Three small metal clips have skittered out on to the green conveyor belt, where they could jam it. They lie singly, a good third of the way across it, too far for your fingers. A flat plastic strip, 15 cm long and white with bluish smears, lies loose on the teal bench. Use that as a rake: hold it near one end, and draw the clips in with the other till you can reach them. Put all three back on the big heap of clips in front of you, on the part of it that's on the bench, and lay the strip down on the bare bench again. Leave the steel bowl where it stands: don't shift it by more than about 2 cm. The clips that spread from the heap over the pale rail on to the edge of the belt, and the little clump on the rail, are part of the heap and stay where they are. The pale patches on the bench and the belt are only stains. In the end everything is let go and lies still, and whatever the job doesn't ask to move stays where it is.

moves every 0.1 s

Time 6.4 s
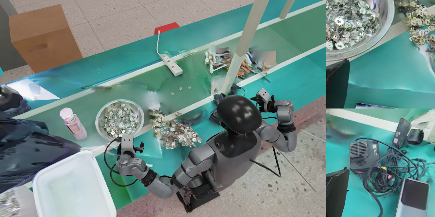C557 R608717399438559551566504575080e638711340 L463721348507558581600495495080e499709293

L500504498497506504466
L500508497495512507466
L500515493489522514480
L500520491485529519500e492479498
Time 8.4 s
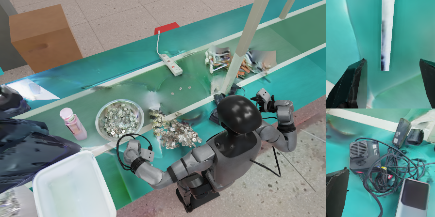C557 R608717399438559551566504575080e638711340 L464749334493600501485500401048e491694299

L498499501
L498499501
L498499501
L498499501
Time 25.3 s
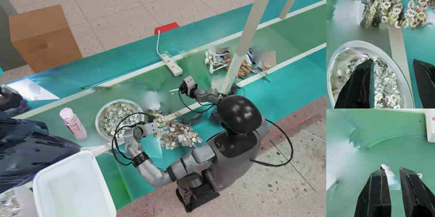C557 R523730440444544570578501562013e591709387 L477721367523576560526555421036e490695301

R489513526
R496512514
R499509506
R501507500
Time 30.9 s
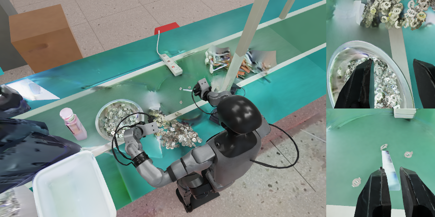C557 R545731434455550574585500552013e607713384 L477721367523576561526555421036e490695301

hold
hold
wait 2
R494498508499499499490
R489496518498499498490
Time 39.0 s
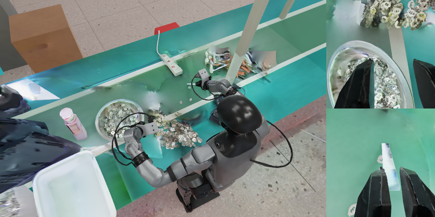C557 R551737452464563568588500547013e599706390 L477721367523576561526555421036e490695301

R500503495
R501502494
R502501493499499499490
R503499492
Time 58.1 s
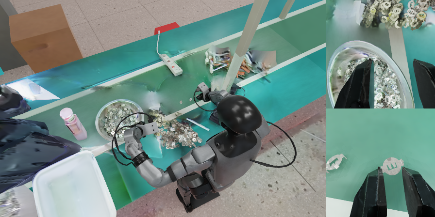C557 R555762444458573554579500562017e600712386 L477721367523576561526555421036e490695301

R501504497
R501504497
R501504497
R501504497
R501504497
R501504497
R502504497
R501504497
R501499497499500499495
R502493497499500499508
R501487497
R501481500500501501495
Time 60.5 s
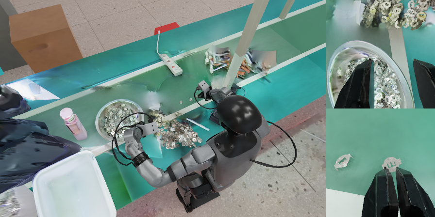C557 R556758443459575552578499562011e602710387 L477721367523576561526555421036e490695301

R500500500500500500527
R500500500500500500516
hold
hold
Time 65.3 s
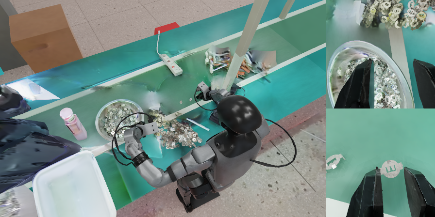C557 R555762445455574550574499568021e600710387 L477721367523576561526555421036e490695301

R500485495
R493467486499497500500
R487451481501495502500
R474451469503490505500
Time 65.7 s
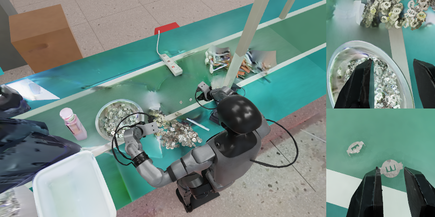C557 R554756438455578545570499571021e604709387 L477721367523576561526555421036e490695301

R467464457503488505500
R466478451504486505500
R465482451504485505500
R464486451504485505500
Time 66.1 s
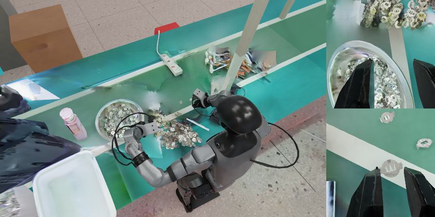C557 R543751419446576536556501583021e606713384 L477721367523576561526555421036e490695301

R465489449503485504500
R467491448503486504500
R467491449503486504500
R468493449503486504500
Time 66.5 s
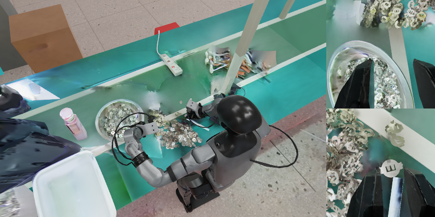C557 R531751399439575525539501592021e601718381 L477721367523576561526555421036e490695301

R469495451503487504500
R474501458502492503500
R477507466502496503500
R481509475502500503500
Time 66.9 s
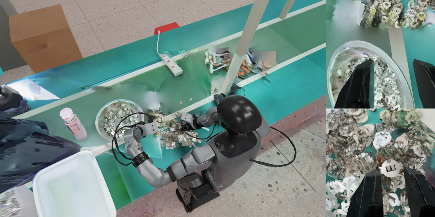C557 R523754382436575517527502596021e594722376 L477721367523576561526555421036e490695301

R483509481502502503500
R489503491502502503500
R493498500502502503500
R497497503502502502500
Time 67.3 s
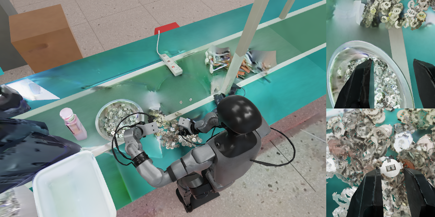C557 R520756378435574518528500596021e592724373 L477721367523576561526555421036e490695301

R498497504
R498497503
R498497503
R498497503
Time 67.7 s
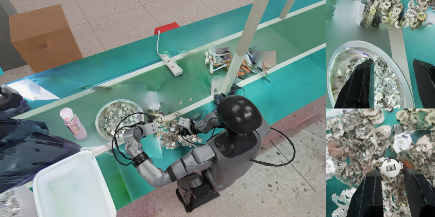C557 R520756378435574519528500596021e592724373 L477721367523576561526555421036e490695301

R498497502
R498497501
R499498501
R499498500
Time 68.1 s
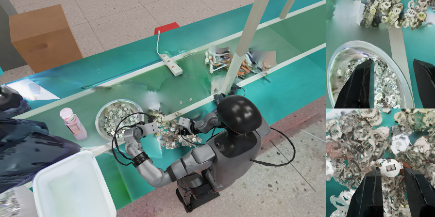C557 R520756378435573520529500596021e592724373 L477721367523576561526555421036e490695301

R499498500
hold
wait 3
R500500500499500500514
R500500500499500500512
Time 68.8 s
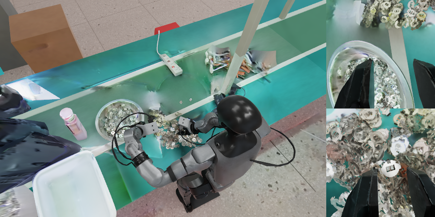C557 R519755379434573521530500595029e592724373 L477721367523576561526555421036e490695301

R500500500500499500506
hold
hold
hold
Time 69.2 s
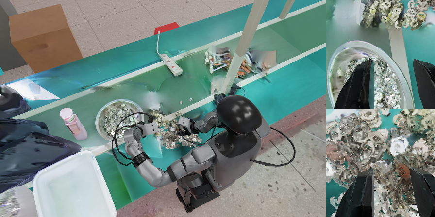C557 R519755379434573520529500596032e592723374 L477721367523576561526555421036e490695301

R503495506500501500500
R506489513
R517486533500504501500
R525486550500506503500
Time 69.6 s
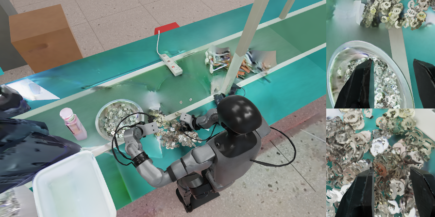C557 R524753387435573524532498595032e595721376 L477721367523576560526555421036e490695301

R531489563500508504500
R528489565500509507500
R529492570501511507500
R531494574502512506500
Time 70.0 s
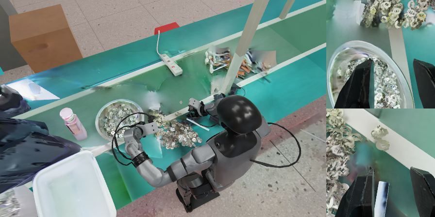C557 R536751409435570530542500591032e606715382 L477721367523576560526555421036e490695301

R532499573502511506500
R531503572503510505500
R526505560503508504500
R522506547503506503500
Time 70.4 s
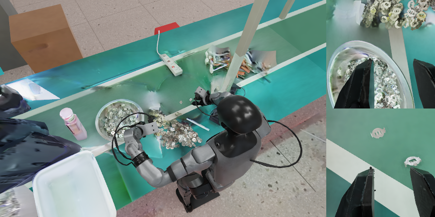C557 R545753430435566537550502586032e609711385 L477721367523576560526555421036e490695301

R514504527502504501500
R508500515502502500500
R502497507
R502496506
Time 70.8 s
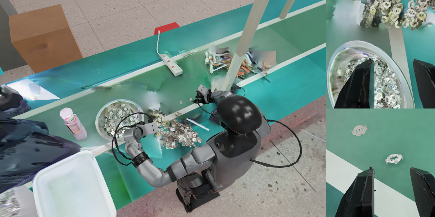C557 R547755433435566538552502586032e609711385 L477721367523576560526555421036e490695301

R502496506
R501496506
R502496505
R502497504
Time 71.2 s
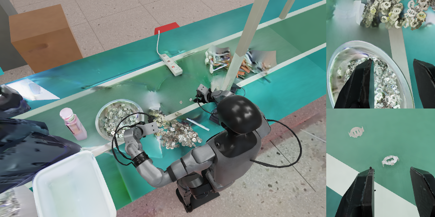C557 R548754435435566539552501585032e609710385 L477721367523576560526555421036e490695301

R501498502
hold
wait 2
R494508503500498500500
R488516506501495500500
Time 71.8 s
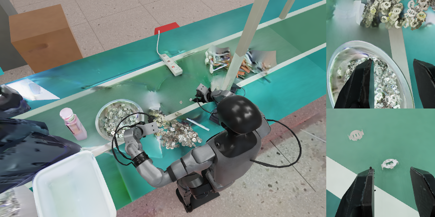C557 R546754436434564538551501586032e607710386 L477721367523576560526555421036e490695301

R489523507501495499500
R494526505500496499500
R499523503
R502519502
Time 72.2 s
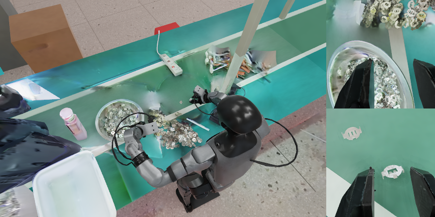C557 R543762437432564536548501588032e599712386 L477721367523576560526555421036e490695301

R502512500500499498495
R501507498500499498495
R501507496499499498495
R501507496499499498495
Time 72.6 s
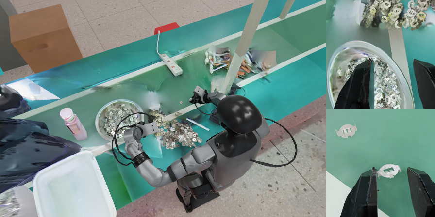C557 R544762438432563537548500588026e598712386 L477721367523576560526555421036e490695301

R501507496499499498495
R501507495499499498495
R501507495498500499495
R501507495498500499495
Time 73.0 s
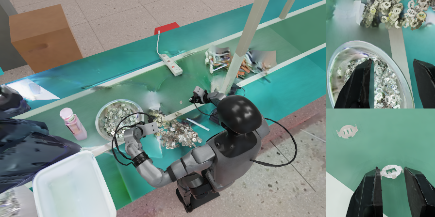C557 R543762438432563537547499588021e597712386 L477721367523576560526555421036e490695301

R502506496498500499495
R502506496498500499495
R502506497498500499508
R502505497
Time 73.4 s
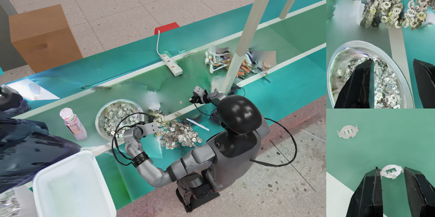C557 R543762438431563537547499589021e597712386 L477721367523576560526555421036e490695301

R502505497
R502505497
R502505497
R503505497
R502505497
R502505497
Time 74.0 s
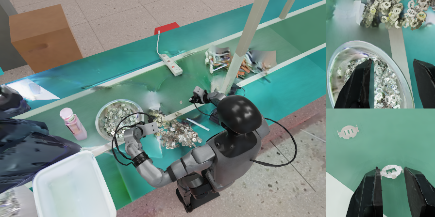C557 R543762438432563537547499589021e598712386 L477721367523576560526555421036e490695301

R503505497
R502505497
R502505497
R502505497
R502505497
R502504497
R502504498
R502504498
R502504498
R502493496
R501481495
R495464483499499499500
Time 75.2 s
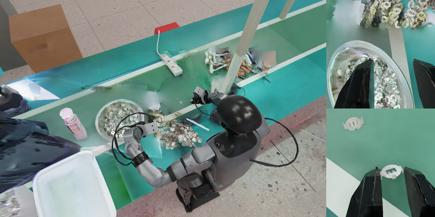C557 R545762435435568534547500589021e601712386 L477721367523576560526555421036e490695301

R486447477501498500500
R475450461502495502500
R467466447501492502500
R467479441501492501500
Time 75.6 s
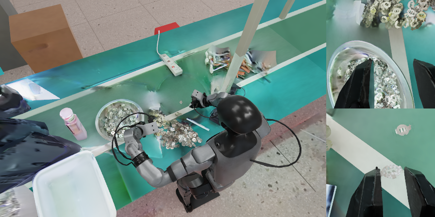C557 R539753419436572528541501591021e606711385 L477721367523576560526555421036e490695301

R468483441502492501500
R469485441502493501500
R471487442502493500500
R474494449502495501500
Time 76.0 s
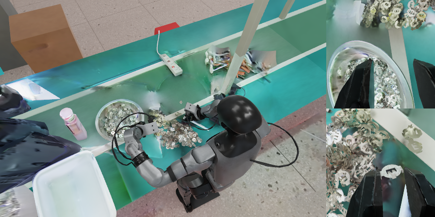C557 R529752395436574520531501595021e600717381 L477721367523576560526555421036e490695301

R478501456501497502500
R483506470502500503500
R484507478502501503500
R488501491503502504500
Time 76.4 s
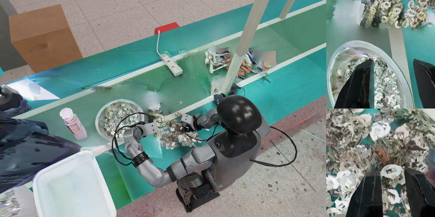C557 R524757383437575518528501596021e596722376 L477721367523576560526555421036e490695301

R492496500502502504500
R496495503501501503500
R496495504501501503500
R496494504501501503500
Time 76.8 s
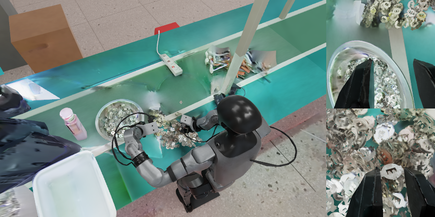C557 R523757382436575519529500596021e595723375 L477721367523576560526555421036e490695301

R496494504501501503500
R497495504
R497495503
R497495502
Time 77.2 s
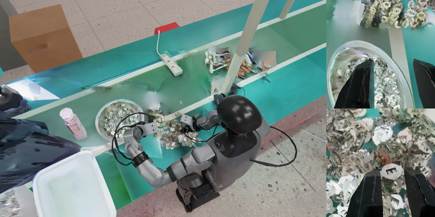C557 R523757383435574519529500596021e595723375 L477721367523576560526555421036e490695301

R497496502
R498497501
R499498501
hold
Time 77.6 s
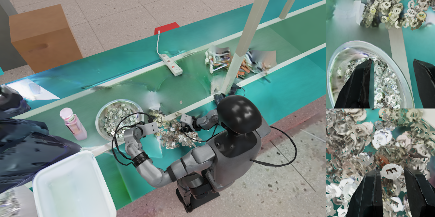C557 R523756383435573520529500596021e595723375 L477721367523576560526555421036e490695301

hold
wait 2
R500500500500500500514
R500500500500500500511
R500500500500500500506
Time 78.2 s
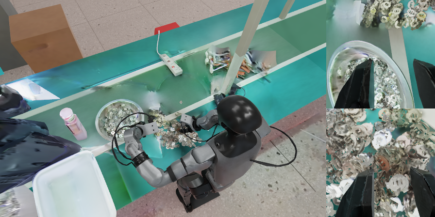C557 R523756383435573520529500596032e595723375 L477721367523576560526555421036e490695301

hold
hold
hold
R501495505500503500500
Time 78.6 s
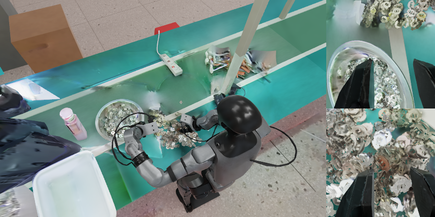C557 R523755383435573521530500595032e595723375 L477721367523576560526555421036e490695301

R502489511500506500500
R505486528501515501500
R507486541502522502500
R509491551503530503500
